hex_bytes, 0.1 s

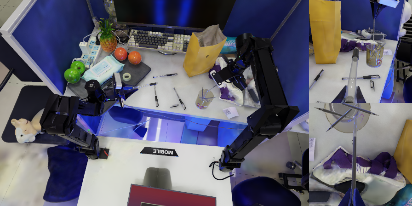R 341 680 500, -3 98 21, -48 -19 86, 2. L -80 716 461, 97 0 25, 25 -2 -97, 8. Camera 894, 1 88 47, 100 -1 0

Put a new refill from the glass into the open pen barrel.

8AE8508017C38547D1FFF800800800800800800FFF
